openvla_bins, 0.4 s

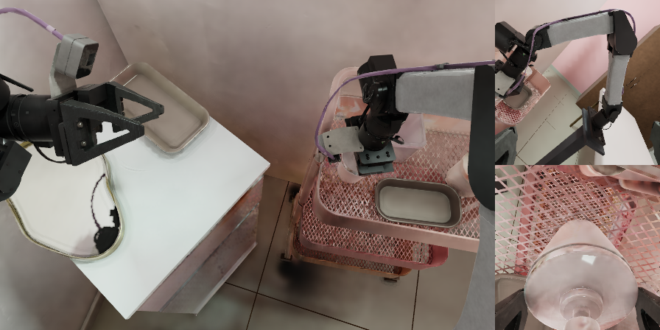R 243 -19 745, 5 37 93, -11 -92 38, 73. L -127 -56 427, 100 1 0, -1 39 -92, 89. Camera 607, -1 -40 -92

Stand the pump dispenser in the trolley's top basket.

128 126 128 129 127 128 176 128 128 128 128 128 128 254
